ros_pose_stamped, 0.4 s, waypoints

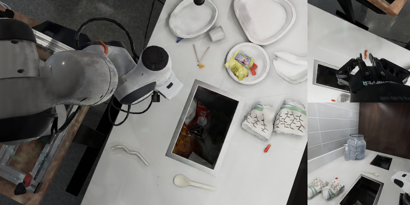R 297 245 31, 1 -1 -100, -44 90 -1, 33. Camera 403 16 1271, -7 14 -99, 90 43 0
pose: {position: {x: 0.2974, y: 0.2448, z: 0.0313}, orientation: {x: -0.225, y: 0.974, z: -0.006, w: 0.004}}
gripper: {position: 0.0327}

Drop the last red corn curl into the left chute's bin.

pose: {position: {x: 0.2989, y: 0.2486, z: 0.0112}, orientation: {x: -0.222, y: 0.975, z: -0.002, w: 0.000}}
gripper: {position: 0.0323}
